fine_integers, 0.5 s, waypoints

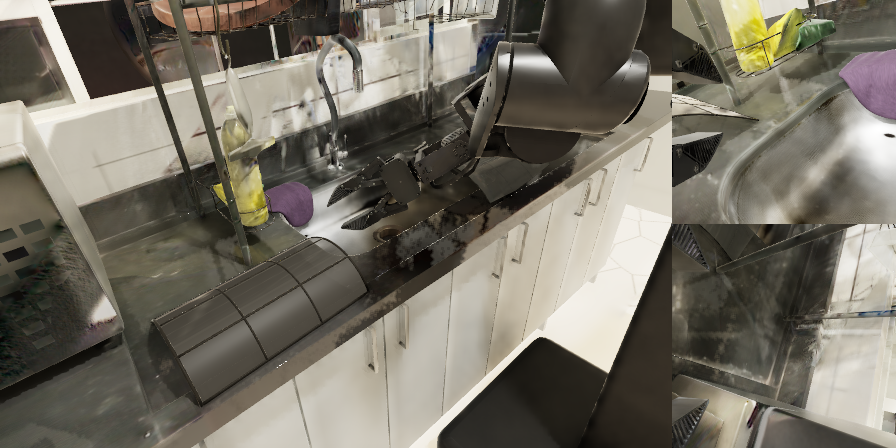R 264 -452 278, 75 30 -60, 38 -93 1, 103. L 261 426 86, 58 66 -49, -51 -18 -84, 46. Camera -272 788 462, 71 -47 -53, -60 -80 -10
26430,-45162,27813,-26199,-5239,-13208,10300,26130,42615,8638,-18393,9910,-2741,4560

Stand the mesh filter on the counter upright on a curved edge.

26430,-45162,27813,-26199,-5239,-13208,10300,23763,44617,8014,-16980,10556,-1222,4489
